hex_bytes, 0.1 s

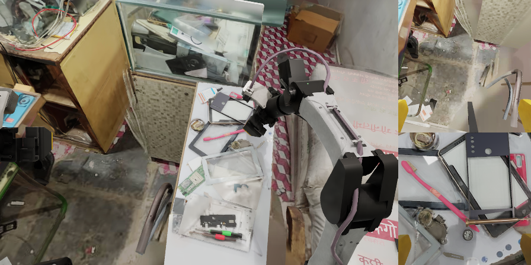R 184 715 422, -40 88 28, 53 -3 85, 94. L -362 507 235, 0 87 49, 100 0 -1, 94. Camera 839, 1 89 45, 100 -2 0

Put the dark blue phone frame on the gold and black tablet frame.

800800800800800800000800800800800800800000
